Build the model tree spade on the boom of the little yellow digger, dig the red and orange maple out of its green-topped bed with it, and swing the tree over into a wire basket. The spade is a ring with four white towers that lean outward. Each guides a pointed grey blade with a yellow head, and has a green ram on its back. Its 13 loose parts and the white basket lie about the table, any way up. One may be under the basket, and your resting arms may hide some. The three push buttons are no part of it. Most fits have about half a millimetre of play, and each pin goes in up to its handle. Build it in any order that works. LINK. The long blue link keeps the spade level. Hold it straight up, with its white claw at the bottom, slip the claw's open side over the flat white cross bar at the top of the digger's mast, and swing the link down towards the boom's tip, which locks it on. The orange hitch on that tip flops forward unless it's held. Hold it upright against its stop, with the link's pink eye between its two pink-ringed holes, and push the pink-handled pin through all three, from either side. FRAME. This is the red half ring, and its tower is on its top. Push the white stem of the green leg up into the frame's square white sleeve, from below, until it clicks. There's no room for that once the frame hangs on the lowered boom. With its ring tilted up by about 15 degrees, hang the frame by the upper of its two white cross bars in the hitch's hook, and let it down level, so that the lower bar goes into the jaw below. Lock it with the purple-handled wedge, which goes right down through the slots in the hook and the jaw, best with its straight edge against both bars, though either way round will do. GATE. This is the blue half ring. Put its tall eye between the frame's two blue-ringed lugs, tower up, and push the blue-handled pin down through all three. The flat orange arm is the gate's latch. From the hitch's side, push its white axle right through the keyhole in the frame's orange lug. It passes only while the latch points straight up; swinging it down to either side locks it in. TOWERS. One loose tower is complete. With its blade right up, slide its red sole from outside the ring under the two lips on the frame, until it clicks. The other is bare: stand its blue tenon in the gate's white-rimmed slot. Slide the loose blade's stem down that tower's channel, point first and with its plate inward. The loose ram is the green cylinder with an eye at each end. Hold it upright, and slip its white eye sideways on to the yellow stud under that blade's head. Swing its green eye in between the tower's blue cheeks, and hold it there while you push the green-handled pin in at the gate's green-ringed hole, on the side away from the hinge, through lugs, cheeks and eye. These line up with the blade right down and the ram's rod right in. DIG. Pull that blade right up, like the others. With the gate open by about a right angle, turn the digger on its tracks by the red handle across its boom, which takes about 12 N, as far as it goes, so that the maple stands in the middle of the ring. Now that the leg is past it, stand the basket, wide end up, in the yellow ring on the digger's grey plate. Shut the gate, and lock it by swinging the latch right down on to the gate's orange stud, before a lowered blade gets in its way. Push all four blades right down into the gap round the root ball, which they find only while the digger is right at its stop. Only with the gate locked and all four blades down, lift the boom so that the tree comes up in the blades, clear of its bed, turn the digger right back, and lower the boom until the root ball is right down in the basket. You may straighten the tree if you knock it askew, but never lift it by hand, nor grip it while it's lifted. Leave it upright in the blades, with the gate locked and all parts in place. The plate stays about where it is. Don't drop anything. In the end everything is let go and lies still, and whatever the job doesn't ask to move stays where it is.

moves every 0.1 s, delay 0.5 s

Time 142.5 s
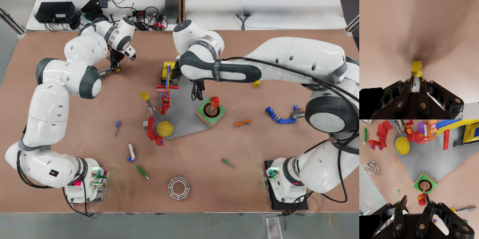C570 R521700356521592468532524592056e596607306 L383756432451584479540500408016e393644344

R482454534478544516500
R480453539477543517500
R479454545477542517500
R478457551478540517500
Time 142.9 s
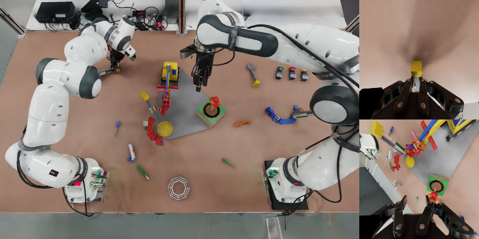C570 R518690360488584447562548562056e602606309 L383756432451584479540500408016e393644344

R486472539485529511500
R492486526492518506500
R496496514497510502500
R495499510498507501500
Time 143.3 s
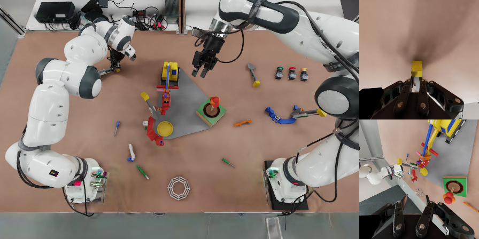C570 R512676369451564441568571520056e608606312 L383756432451584479540500408016e393644344

R496499509499506500500
R497499510499506500500
R498500508500505500500
R500500505500503500500
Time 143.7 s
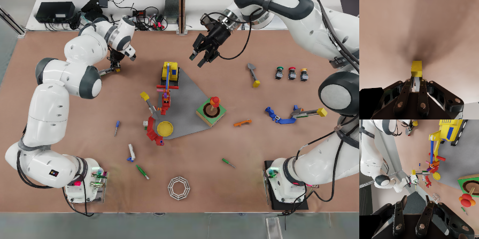C570 R509669377434552445563578498056e611606313 L383756432451584479540500408016e393644344

R501500502
R502499501
R502499500
R502499500
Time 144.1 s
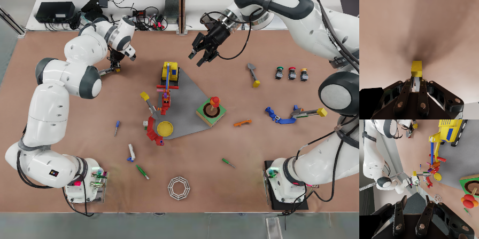C570 R508669378432551447562578496056e611606313 L383756432451584479540500408016e393644344

R502499500
R502499500
R502499499
R501499499
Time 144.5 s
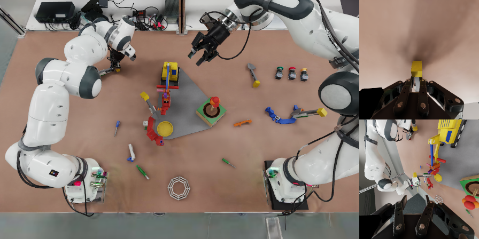C570 R508669379431551449562578494056e611606313 L383756432451584479540500408016e393644344

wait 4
R495493512496506504500
R490485524492512508500
R490484529491514509500
R492487529491512508500
R493495520494508505500 L500491500
R493500513496504503500 L500482500
R493503508 L501467499500501500490
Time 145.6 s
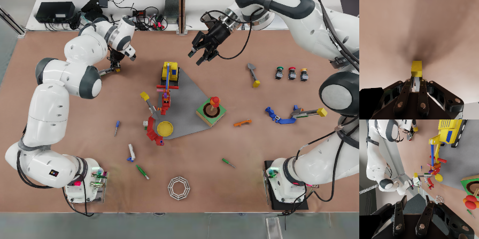C570 R507666381427547450559580489056e612605313 L383756432451584479540500408016e393644344

R493504505 L503453498500502499490
R493503505 L512438492500507496490
R493503505 L521428486500511494490
R494503505 L534424475500514492490
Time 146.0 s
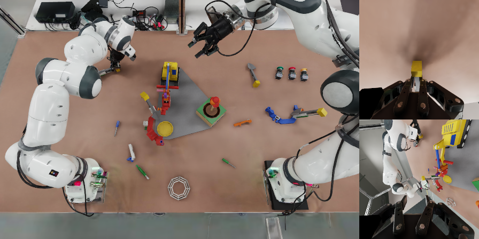C570 R506662387419539456552583479056e613605314 L383756433451584479540500408016e393643343

R495502505 L544423466499516491490
R496500504 L551427459499517490490
R497498504 L554431457500517491490
R499498502 L554436456500516491490
